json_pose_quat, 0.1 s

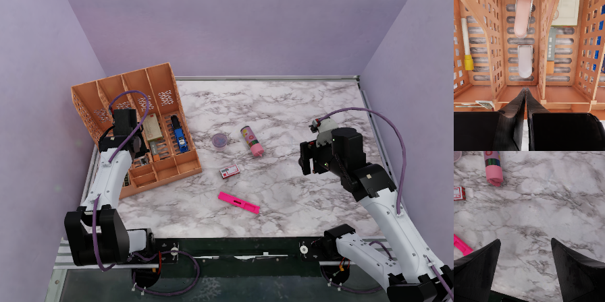R 245 -220 202, 72 24 -65, 32 -95 0, 67. L 313 344 126, 55 21 -81, 35 -94 -1, 0. Camera -146 58 961, 48 -2 -88, -2 -100 2
{"right": {"position": [0.245, -0.220, 0.202], "rotation": [0.068, -0.897, -0.147, -0.412], "gripper": 0.067}, "left": {"position": [0.313, 0.344, 0.126], "rotation": [0.057, -0.937, -0.166, -0.302], "gripper": 0.000}}

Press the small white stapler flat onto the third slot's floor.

{"right": {"position": [0.245, -0.220, 0.201]}, "left": {"position": [0.328, 0.350, 0.097], "rotation": [0.057, -0.937, -0.166, -0.304]}}
